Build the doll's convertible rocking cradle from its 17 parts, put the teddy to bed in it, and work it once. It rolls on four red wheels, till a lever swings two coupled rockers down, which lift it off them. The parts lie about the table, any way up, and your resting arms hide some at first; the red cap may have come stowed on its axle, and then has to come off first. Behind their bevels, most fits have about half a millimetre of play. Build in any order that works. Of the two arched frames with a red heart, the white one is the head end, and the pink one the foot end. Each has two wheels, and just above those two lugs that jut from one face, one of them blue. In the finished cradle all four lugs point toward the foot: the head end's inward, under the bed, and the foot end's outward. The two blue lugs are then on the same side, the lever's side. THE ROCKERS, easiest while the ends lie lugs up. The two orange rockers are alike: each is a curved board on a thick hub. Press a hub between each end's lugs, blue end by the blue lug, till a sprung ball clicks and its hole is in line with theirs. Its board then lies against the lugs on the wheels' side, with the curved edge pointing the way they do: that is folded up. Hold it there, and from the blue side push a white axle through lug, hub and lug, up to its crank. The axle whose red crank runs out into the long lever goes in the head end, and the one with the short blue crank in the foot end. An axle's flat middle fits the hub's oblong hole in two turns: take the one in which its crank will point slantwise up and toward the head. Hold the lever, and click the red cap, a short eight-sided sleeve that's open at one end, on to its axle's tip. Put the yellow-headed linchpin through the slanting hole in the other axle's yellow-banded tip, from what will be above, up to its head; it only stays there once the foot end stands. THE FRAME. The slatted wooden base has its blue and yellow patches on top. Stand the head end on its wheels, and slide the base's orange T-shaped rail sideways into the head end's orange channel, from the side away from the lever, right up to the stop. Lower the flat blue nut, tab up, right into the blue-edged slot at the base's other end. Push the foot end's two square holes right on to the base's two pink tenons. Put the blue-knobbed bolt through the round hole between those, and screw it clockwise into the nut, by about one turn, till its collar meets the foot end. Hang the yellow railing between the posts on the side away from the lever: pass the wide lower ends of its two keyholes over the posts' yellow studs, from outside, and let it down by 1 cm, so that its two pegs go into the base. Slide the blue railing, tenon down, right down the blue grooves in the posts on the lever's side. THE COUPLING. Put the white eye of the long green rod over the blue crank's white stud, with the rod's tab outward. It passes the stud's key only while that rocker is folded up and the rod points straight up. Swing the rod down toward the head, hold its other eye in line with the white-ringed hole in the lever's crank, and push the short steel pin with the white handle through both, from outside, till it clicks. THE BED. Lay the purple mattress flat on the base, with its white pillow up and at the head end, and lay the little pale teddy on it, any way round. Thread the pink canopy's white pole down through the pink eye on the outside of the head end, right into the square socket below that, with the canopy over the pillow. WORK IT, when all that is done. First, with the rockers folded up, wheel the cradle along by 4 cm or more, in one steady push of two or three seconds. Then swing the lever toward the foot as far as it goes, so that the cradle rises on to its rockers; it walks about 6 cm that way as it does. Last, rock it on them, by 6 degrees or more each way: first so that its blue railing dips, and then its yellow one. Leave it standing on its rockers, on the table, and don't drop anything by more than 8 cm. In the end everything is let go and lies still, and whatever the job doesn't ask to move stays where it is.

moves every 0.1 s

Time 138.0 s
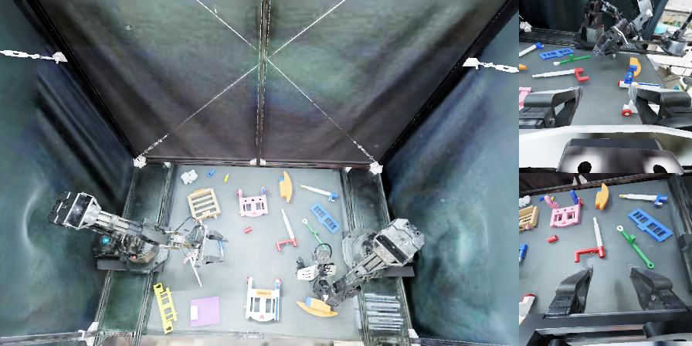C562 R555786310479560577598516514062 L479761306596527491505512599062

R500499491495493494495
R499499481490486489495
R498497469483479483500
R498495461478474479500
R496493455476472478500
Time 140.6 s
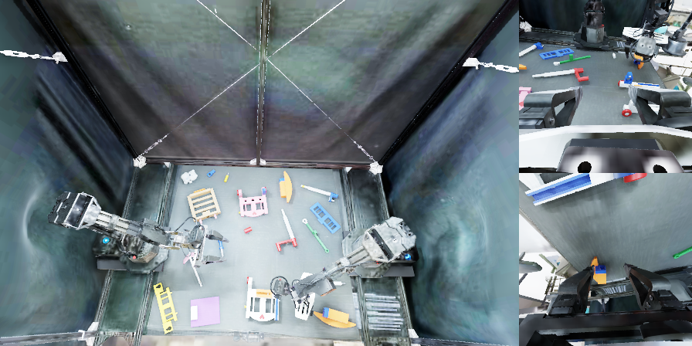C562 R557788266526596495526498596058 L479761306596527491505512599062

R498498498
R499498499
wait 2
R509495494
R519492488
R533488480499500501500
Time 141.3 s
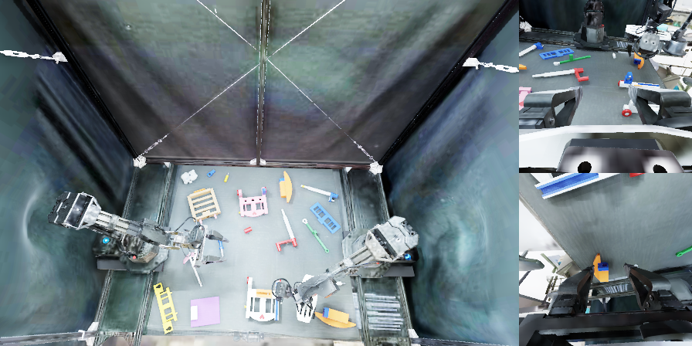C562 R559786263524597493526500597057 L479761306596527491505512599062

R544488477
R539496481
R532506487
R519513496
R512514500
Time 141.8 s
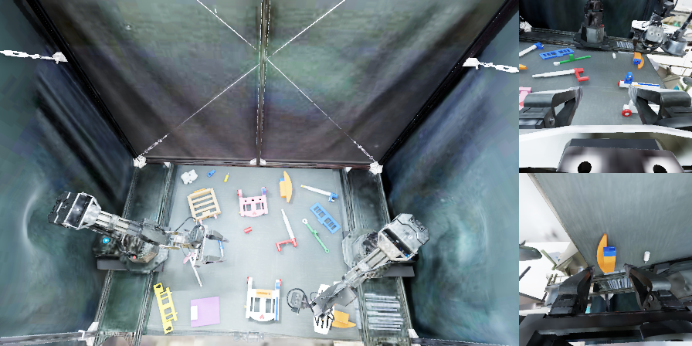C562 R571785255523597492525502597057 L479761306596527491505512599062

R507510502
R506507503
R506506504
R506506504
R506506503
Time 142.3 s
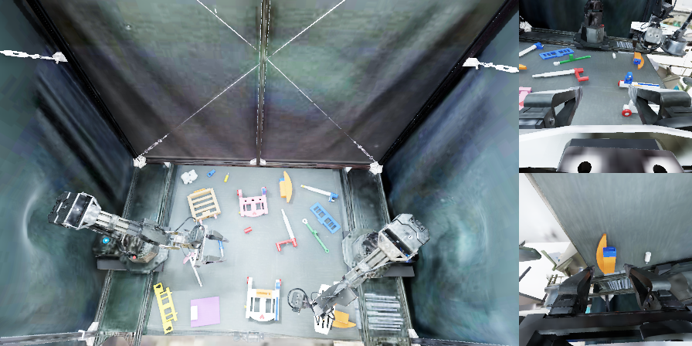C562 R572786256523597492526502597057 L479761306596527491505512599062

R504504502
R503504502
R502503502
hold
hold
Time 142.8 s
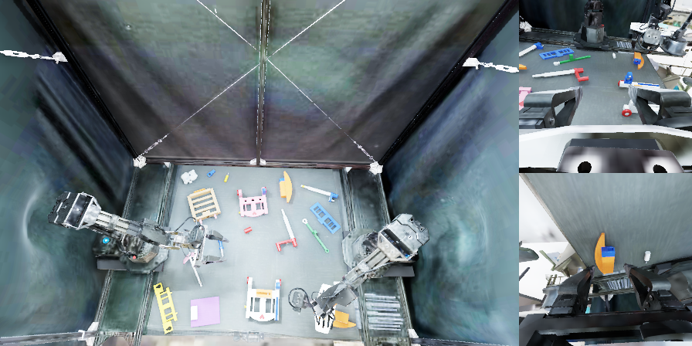C562 R572787256524597493526500597057 L479761306596527491505512599062

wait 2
R502508500500499500500
R504515499
R506524498
R508529497
R508525498
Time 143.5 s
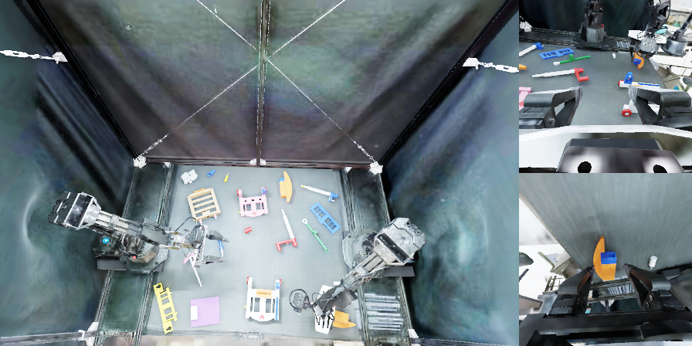C562 R574794256524597493527500596057 L479761306596527491505512599062

R505517498
R504511499
R503509499
R503506499
R502504499
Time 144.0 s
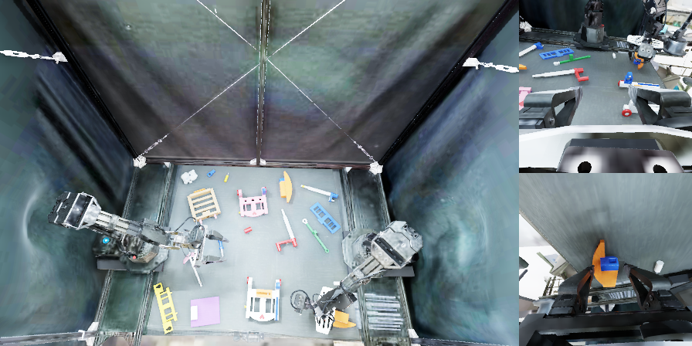C562 R576800255524597493527500596057 L479761306596527491505512599062

R501502500
hold
hold
hold
hold
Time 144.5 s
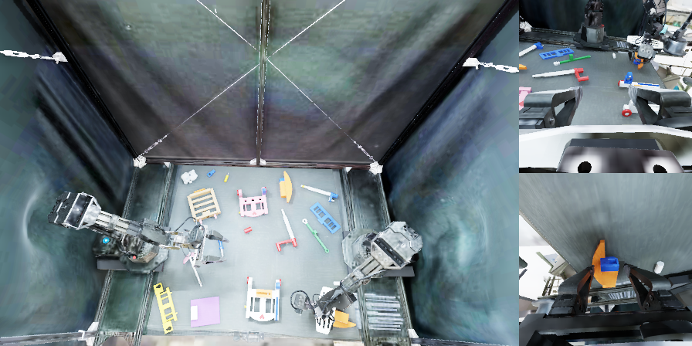C562 R576801255524597493526500597057 L479761306596527491505512599062

hold
R500500500500499500460 L505497498512504501490
R500500500500499500460 L511493496524508501490
R501489500500500500460 L520483489537515501494
R500478500500500500468 L525475483544519502500
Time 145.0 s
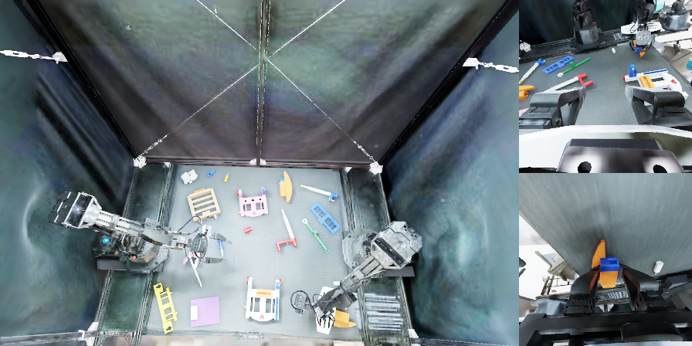C562 R577800256525597494525500597033 L483759304594533489519479596053

R493464501497505501468 L526464472531519506500
R483454501494511502468 L525457463514517510500
R464452506487526503490 L518448460509518510500
R449454512482537504490 L511444461513520509500
R440455515479544504490 L504450468526526502500
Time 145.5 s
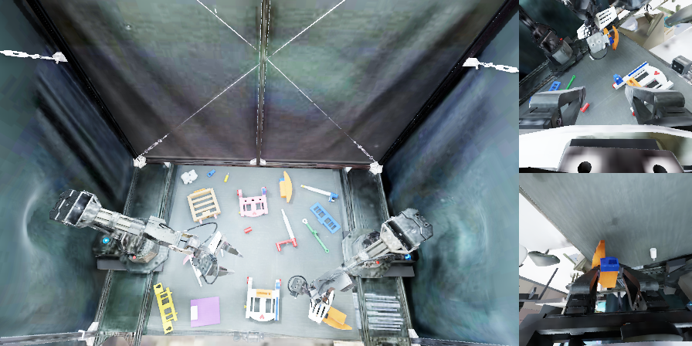C562 R567784259519595473553513584033 L490742289582551474551456574053

R440456517478546504490 L499455473536533495500
R442457517478545503490 L500467480532529493500
R442457518478545503490 L502476484523523493500
R443458518478545503490 L506486488512512496500
R443457519478545503490 L509493492503505498500
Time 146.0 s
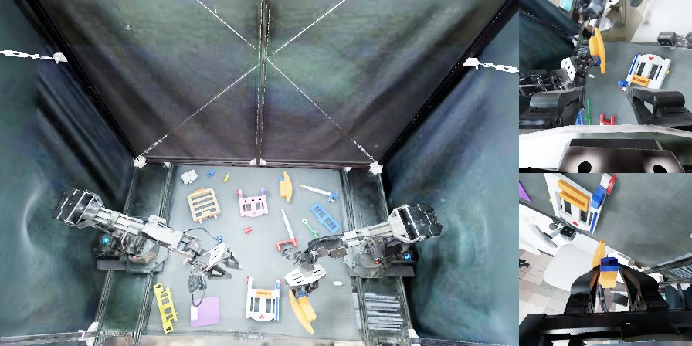C562 R542767266485581443591534524033 L491733281575558467566431529053

R443457520478545503490 L507495495
R443458521478545503490 L505493498
R443457522478544504490 L503491499
R444458522478544504490 L503491500
R450462520481539503490 L503491500
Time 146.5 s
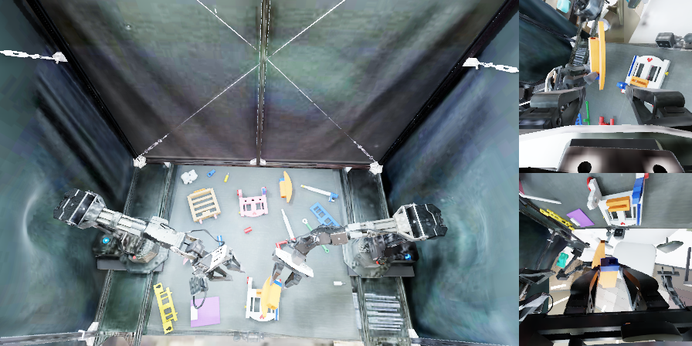C562 R518752274443561445582532452033 L491734280574558466567432529053

R456464518484534503490 L503491500
R468469512489523504490 L502493500
R477474507493515505490 L501495501
R486482504496508504490 L501497501
R491486501498504503490 L500498501
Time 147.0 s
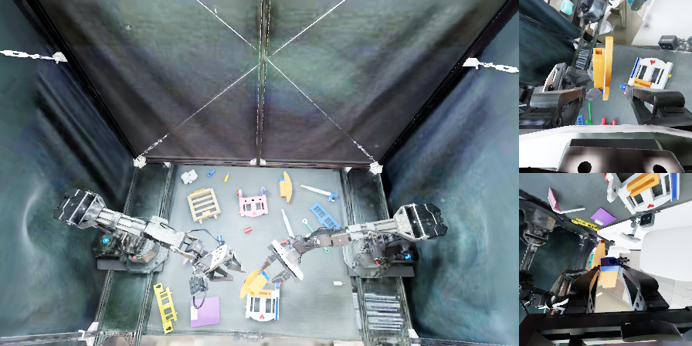C562 R508745279428554456563525427033 L492732279575557466566431529053

R494488500
R495489500
R496489500
R496489500
R497491501
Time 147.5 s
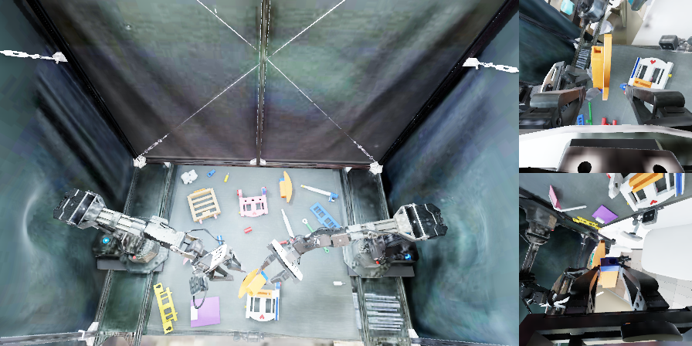C562 R507743279427553456562525426033 L492732280575557466566431529053

R498494501
R499496500
R500498500
hold
hold
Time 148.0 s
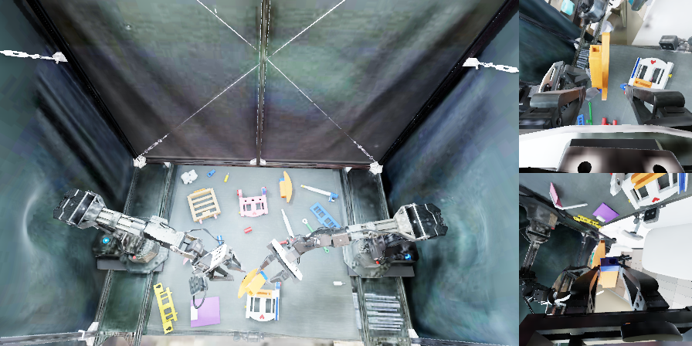C562 R507742279426552457562526426033 L492732280575557466566431529053

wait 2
L508505496
L515510493501500499500
L521516490
L523518487
L519516487
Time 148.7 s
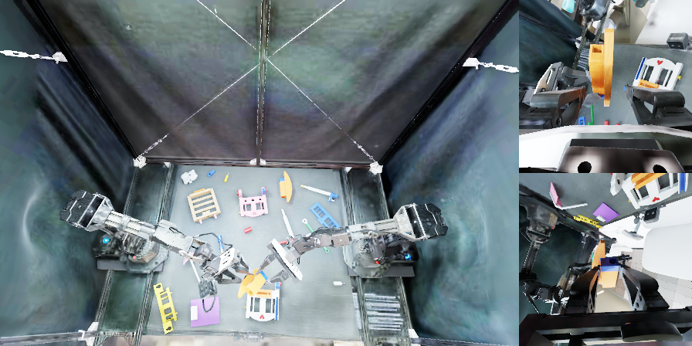C562 R507742279426552457562526426033 L499736278576556467565430530053

L515513489
L510509491
L506506493
L503504494
L501503495
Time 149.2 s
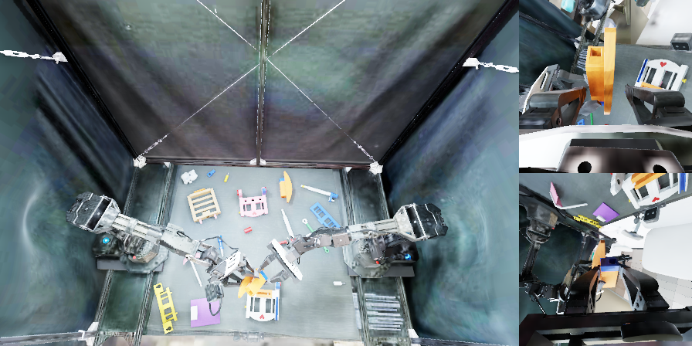C562 R507742279426552457562526426033 L503739276576556467565430530053

L500502495
L500503496
L500503496
L500501496
L500500497
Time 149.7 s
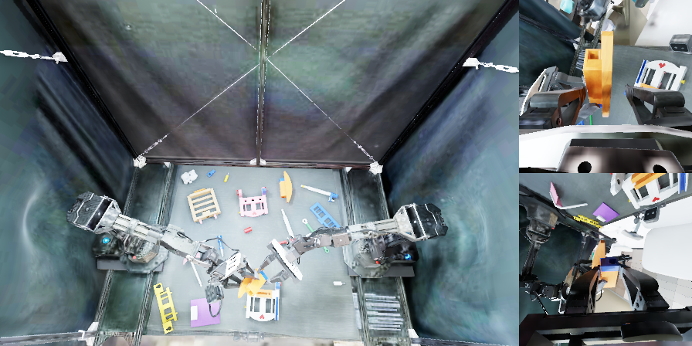C562 R507742279426552457562526426033 L503739275576556467565430529053

hold
hold
hold
hold
L500500501500500500460
L500500501500500500460
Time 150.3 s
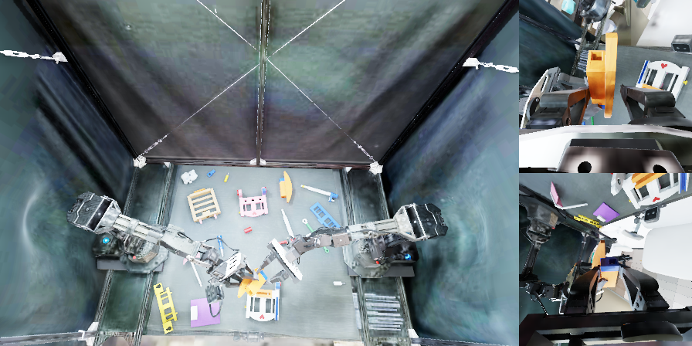C562 R507742279426552457562526426033 L504738276577555467564429529034

L498502499500500501461
L495506497500500503474
L495506497500501503474
L496506497500501502474
L496505496
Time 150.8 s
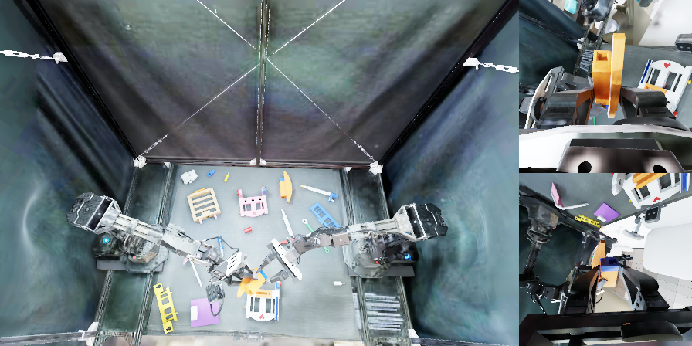C562 R507742279426552457561526425033 L504738276577555467563428529028

L496505497
L496505497
L496505497
L496505497
L496505497
L496505497
L496505497
L496505497
L496505497
L496505497
L496505497
L496505497
L496505497
R500500499500499500517 L496505497
R500499499500499500517 L496505497
R501500499500499500514 L496505497
hold
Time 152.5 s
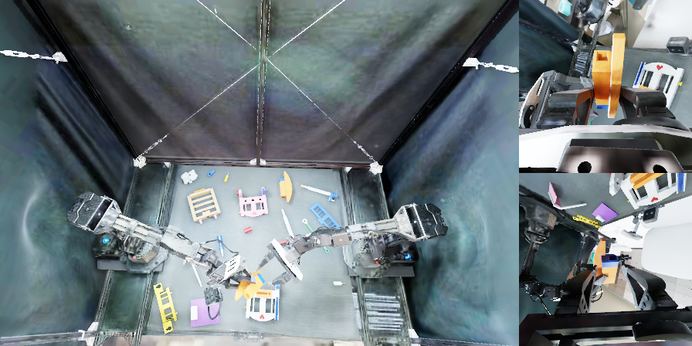C562 R507742278427552456563526426048 L502739274575557466566430528028

L502499505
L503498505
L502498504
R507495505 L502498504
R514490510 L501499502
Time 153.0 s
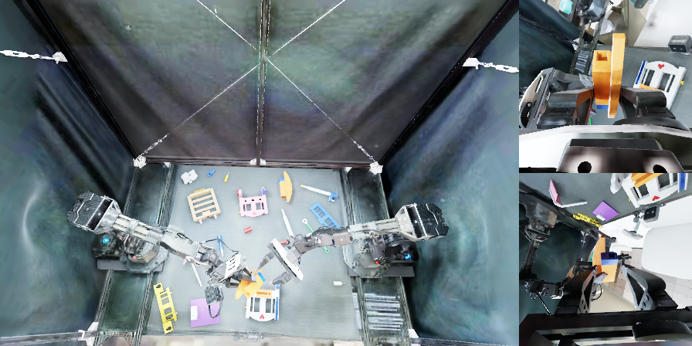C562 R507741278426551456562526426048 L502739275575556466565430529028

R523486515
R529486520
R524490518
R518496513
R510502507
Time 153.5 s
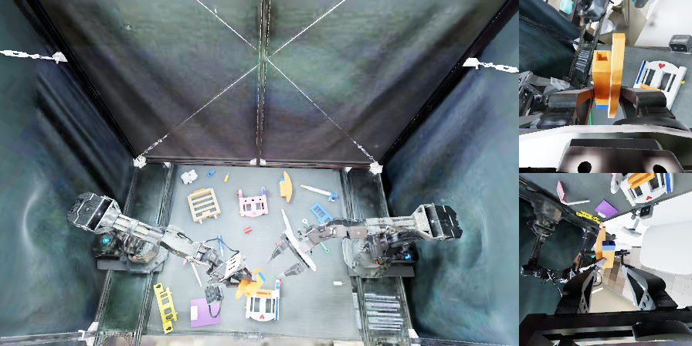C562 R517733284426550456562528427048 L503739275576556467565430529028

R505506504
R503508503
R502508503499501497500
R501507503
R501508502
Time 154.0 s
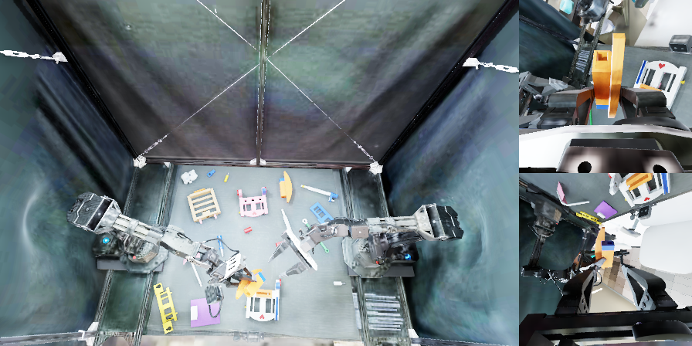C562 R518733285426551456562527427048 L503739275576556467565430529028

R501507502
R500505502
R499503501
R499502500
R500502500
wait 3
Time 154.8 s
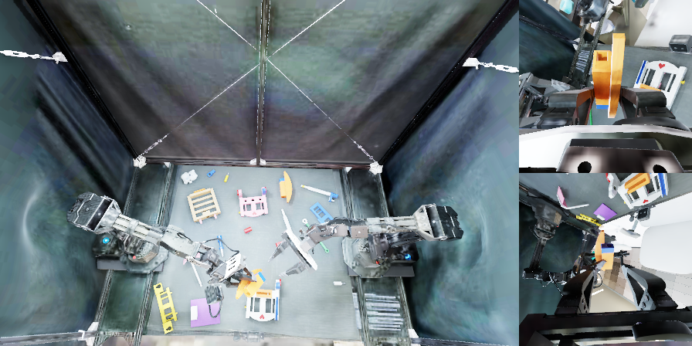C562 R518734285426551456562526426048 L503739275576556467565430529028

R507510492504496497460
R515521484507491493460
R528534474511485488465
R536543469514482486485
R543547473518481484500
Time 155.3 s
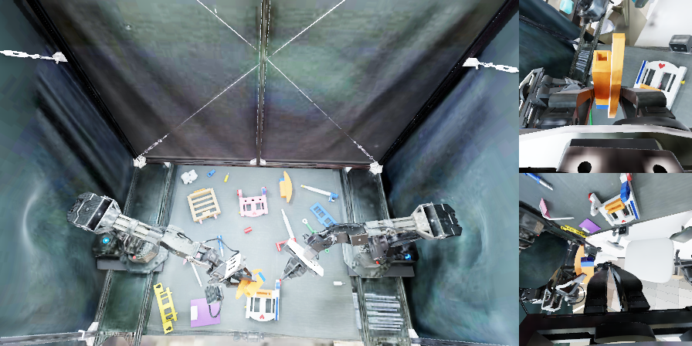C562 R526744279440565453574525438000 L503739275576556467565430529028

R546548478520480484500
R549548489524480484500
R550548496526481484500
R540543505530482485500
R530538511534483487500
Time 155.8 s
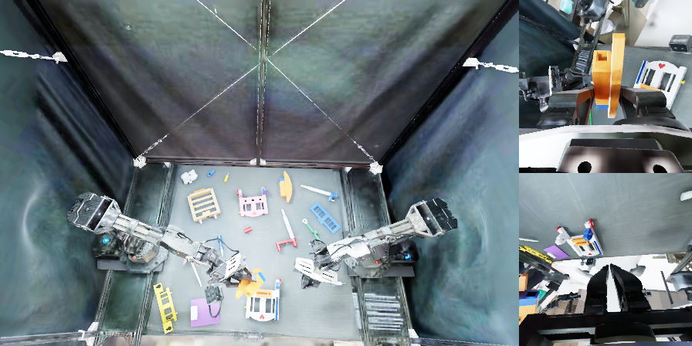C562 R546765275471591469593519469000 L503739275576556467565430529028

R508530510536484490500
R488521505536484493500
R465515496535486496500
R449511491535488499500
R441510483534491504500
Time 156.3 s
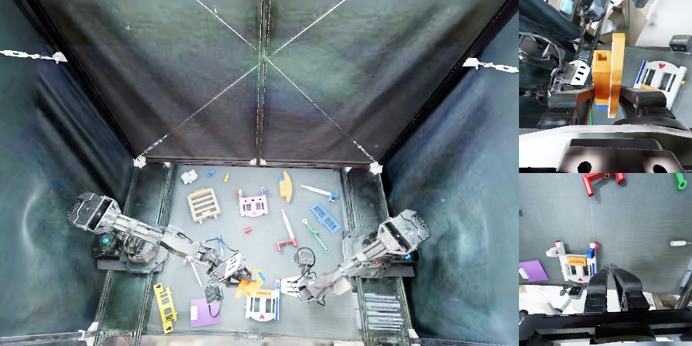C562 R538778276486597522599514500000 L503739275576556467565430529028

R438510478534492507500
R440511471533493511500
R442512467532493514500
R453514465528494516500 L504509500511506499490
R461515466524495517500 L507515500521513498490
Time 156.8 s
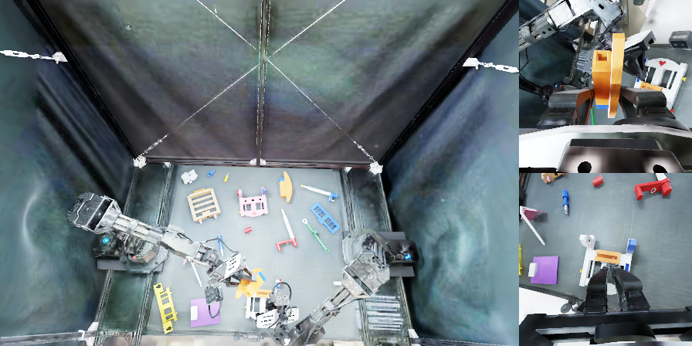C562 R514788265470573562596524518000 L503741275575558467565427521028

R476516476514497512500 L512526501534522497490
R488516486506498508500 L516532502541528497490
R494509493501499505500 L516535502544532497490
R495502496499499503500 L516536504545533498490
R496499496 L515535506544534499490
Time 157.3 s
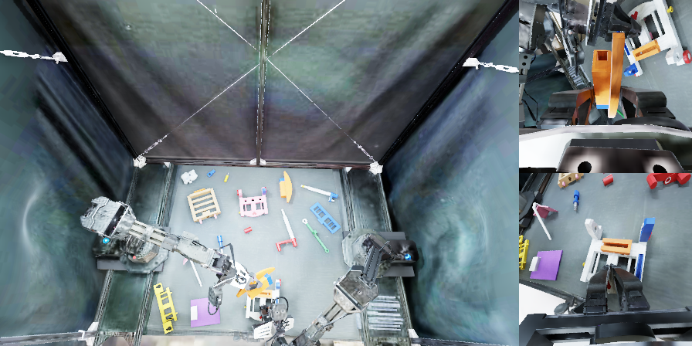C562 R511795261464564568593528522000 L508754276565572476552435445028

R497500496 L515536508543534500490
R497500496 L514536509542536501490
R497500496 L513536510541537502490
R497500496 L511535510537534503490
R497500496 L510535510533530504490
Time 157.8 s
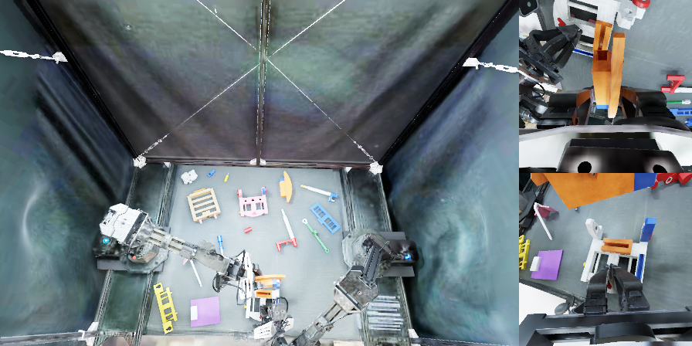C562 R511795261464564568593529523000 L512769279555583489512480403028

R497500496 L507529507520519503490
R497499496 L504525504510509501490
R498500496 L502517502504503500490
R498500496 L500514501503502501490
R497500497 L498511501
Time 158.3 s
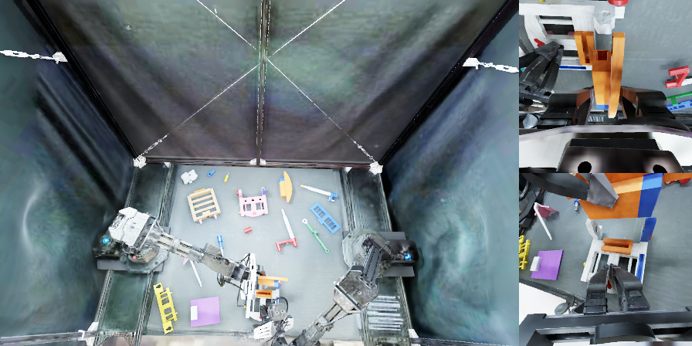C562 R510795261464564568593529523000 L515777281553585495496496400028

R497500497 L498508501
R498500496 L498506502
R498500496 L498506502
R497500497 L498506502
R497500497 L498506502
R498500496 L498504502
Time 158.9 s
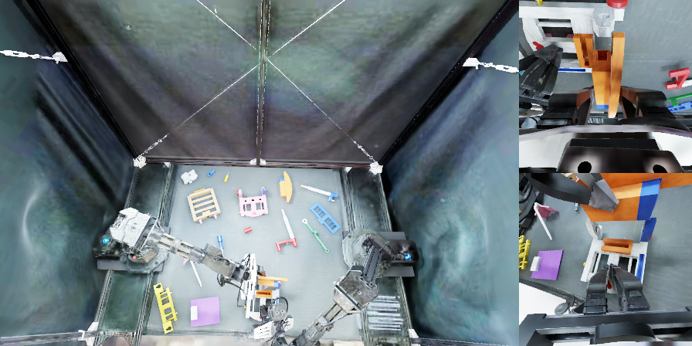C562 R510795261464564568593529523000 L514778281552585495496497400028

R498500496 L498503501
R498500496
R498500496
R497500497
R498500496
R498500496
R498500496 L499502500
R498500496 L498504499
R497500497 L499503499
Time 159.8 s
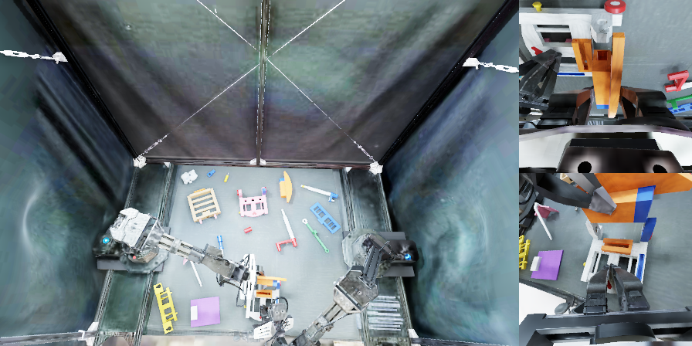C562 R510795261464564568593529523000 L513780281551586496495498400028

R498500496
R498500496
R498500496
R497500497
R498500496
R498500496
R498500496
R498500496
R497500497
R498500496
R498500496
R498500496
R498500496
R498500496
R498500496
R498500496
R497499496
R497500497
R498500496
R498500496
R498500496
R498500496 L500502500
R498500496 L500506500
R498500496 L500509500
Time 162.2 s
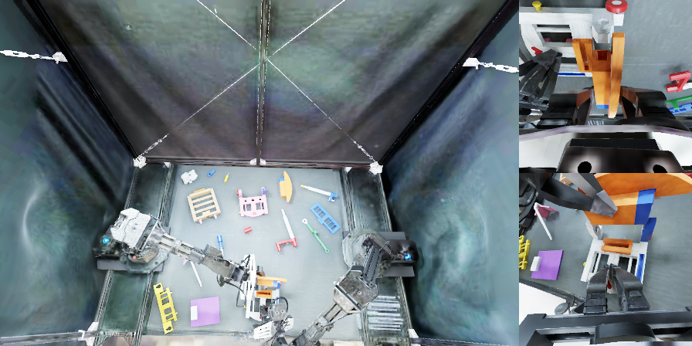C562 R510795261464563568593529523000 L514780281552585496495498400028

R498500496 L499511500
R498500496 L498512500
R498500496 L498512500
R497500497 L498514500
R498500497 L497517501
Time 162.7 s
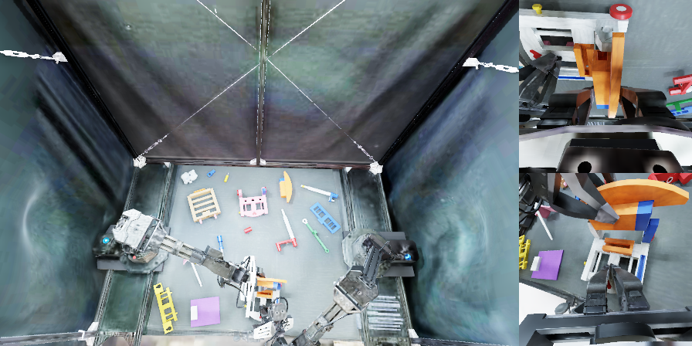C562 R510795261463563568593529523000 L514784280553585495495498400028

R498500497 L497515502
R499500496 L498511502
R498499496 L498510501
R498499497 L498510502
R498499496 L498511501
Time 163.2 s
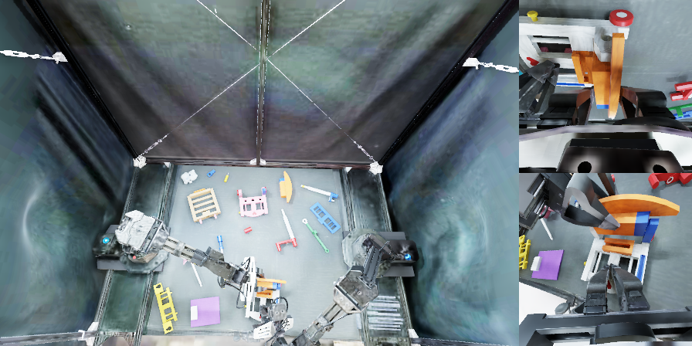C562 R510795261463563568593529523000 L514787280552585495495498400028

R498499496 L498513501
R498499496 L498512501
R499499496 L497511501
R499500497 L497511502
R499500497 L497511501500499503490
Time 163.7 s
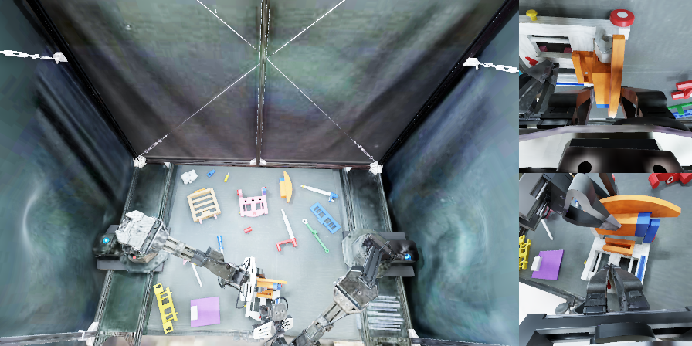C562 R510795261463563568593529523000 L514787280553584495494498400028

R499499497 L497511501500499503490
R499499497 L496511502500499503490
R499499497 L497511501
R499499497 L497510501
R499499497 L497510501
R499499497 L497510501
R499499497 L497510501
R499499497 L497510501
R499499497 L497510501
R499499497 L499508502501502500490
R499499497 L501506502501505498490
R499499497 L500509502501504498490
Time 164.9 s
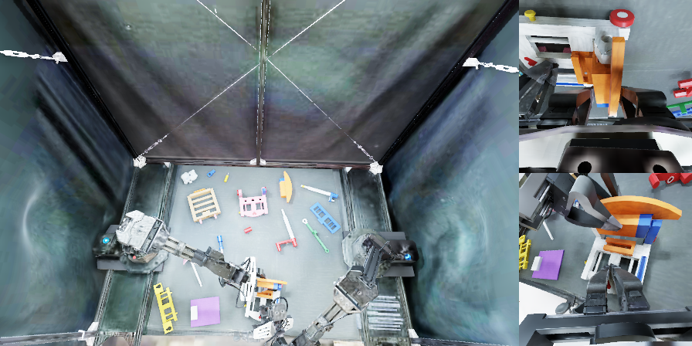C562 R510795261463563568593529523000 L515787280555583494491499400028

R499499497 L499513502
R499499497 L498513503
R499499497 L497512503
R499499497 L496511502
R499499497 L497511503
R499499497 L496512503
R499499497 L496512503
R499499497 L496512503
R499499497 L496512503500499503490
R499499497 L496512503500499503490
R499499497 L496512503
R499499497 L496512502
R499499497 L496512503
R499499497 L496511502
R499499497 L496512502
R499499497 L496512503
R499499497 L496511502
R499499497 L498509502500501501490
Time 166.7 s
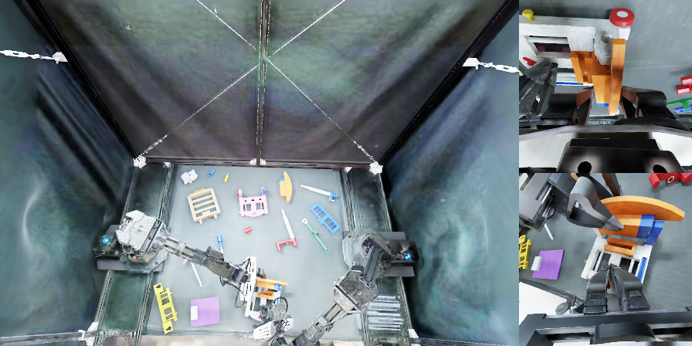C562 R510795261463563568593529523000 L516787280557582493489500401028

R499499497 L500507503500504499490
R499499497 L500508503500504499490
R499499497 L499510503
R499499497 L498512503
R500499497 L497514503
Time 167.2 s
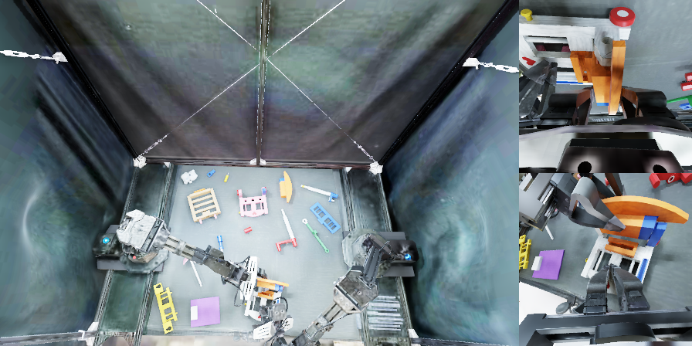C562 R510795261463563568593530523000 L516787279559580491484500401028

R500499497 L497514503
R500499497 L497513503
R500499497 L497513503
R500499497 L496513503
R500499497 L496513503
R500499497 L496513503
R500499497 L496513503
R500499497 L496513503
R500499497 L496513503
R500499497 L496513503
R500499497 L496513503
R500499497 L496513503
R500499497 L496513503
R500499497 L497510503500499502490
R500499497 L497506502
R500499497 L498503502500499501490
R500499497 L499500501
R500499497 L499498500500500501490
R500499497 L500494499
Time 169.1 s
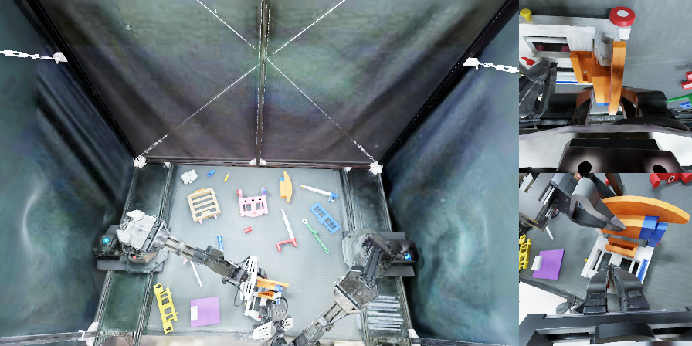C562 R510795261463563568593530523000 L517787279559580491484500401028

R500499497 L500494500
R500499497 L501494500
R500500497 L501494500
R500500497 L501494500
R500500497 L502494500
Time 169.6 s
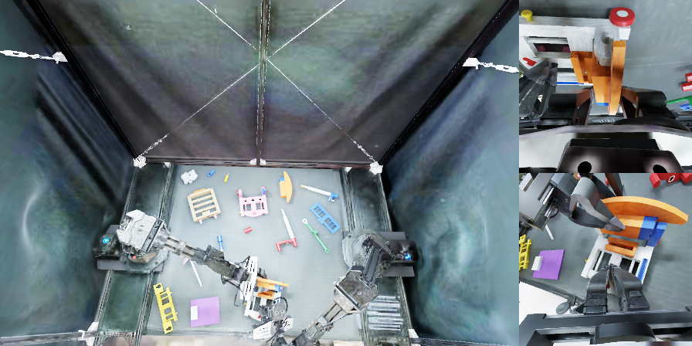C562 R510795261463563568593530523000 L516787279558581491484500401028

R500500497 L502495500
R500499498 L501495500
R500499498 L501495500
R500499498 L501495500
R500499498 L501497500
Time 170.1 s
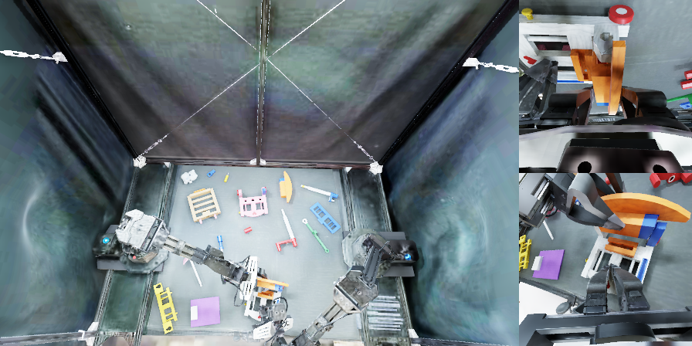C562 R510795261463563568593530523000 L516786279558581491484500401028

R500499498
R500499498
R500499498
R500499498
R500499498
R500499498 L501502501499501498490
R500499498 L501505502
R500499498 L499506503
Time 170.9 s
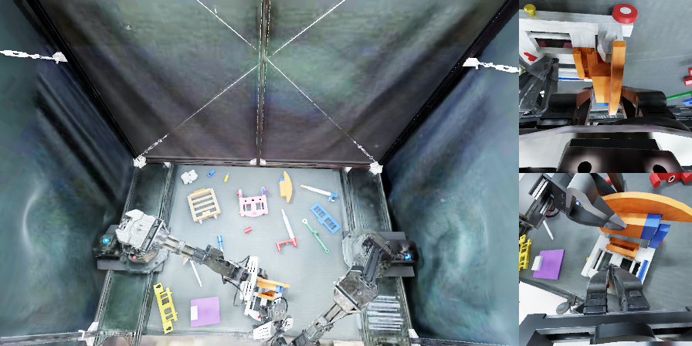C562 R510795261463563568593530523000 L517786279560579489482500402028

R500499498 L498510505500501501490
R500499498 L498512506500501501490
R500499498 L498515505
R500499498 L497517505
R500499498 L497516505
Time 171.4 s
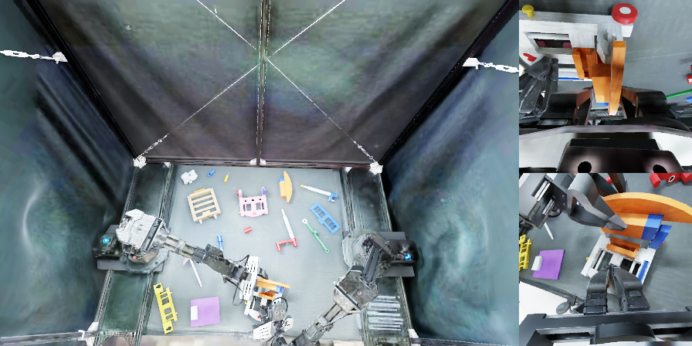C562 R510795261463563568593530523000 L518786279562578487479500402028

R500499498 L497516505500498503490
R500499498 L497516505500498503490
R500499498 L497516505500498503490
R500499498 L496516505499498503490
R500499498 L496516505499498504490
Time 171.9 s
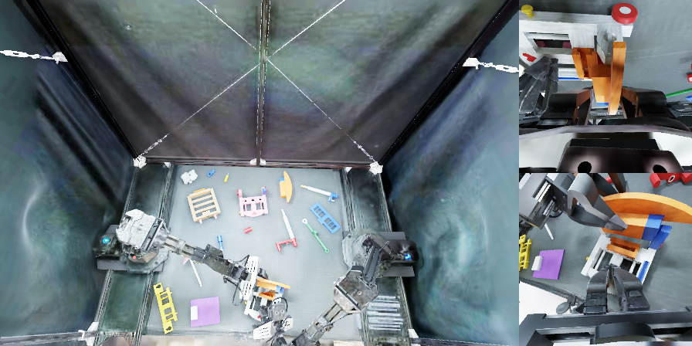C562 R510795261463563568593530523000 L518786279562577487479501402028

R500499498 L496516505500498504490
R500499498 L496516506500498504490
R500499498 L496516506500498504490
R500499498 L496516506500498504490
R500499498 L496515505500498504490
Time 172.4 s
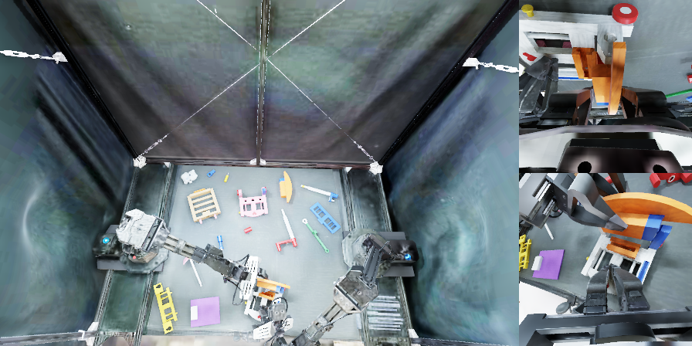C562 R510795261463563568593530523000 L518786279562577487479500402028

R500499498 L496515505500498504490
R500499498 L496515505500498504490
R500499498 L497512504500499503490
R500499498 L497508503
R500499498 L498505503500499502490
R500499498 L499501501
R500499498 L500497500500500500490
